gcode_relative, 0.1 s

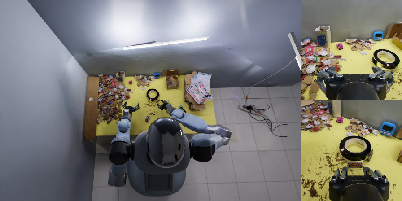R 450 -38 27, 62 44 -65, 62 -78 6, 44. L 429 205 111, 82 -14 -55, -17 -99 1, 103. Camera -22 53 1408, 33 -1 -94, -2 -100 0

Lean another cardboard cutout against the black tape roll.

T1 G91 G1 X0.7 Y0.9 Z-0.7 A0.4 B0.8 C-0.4 S33.0
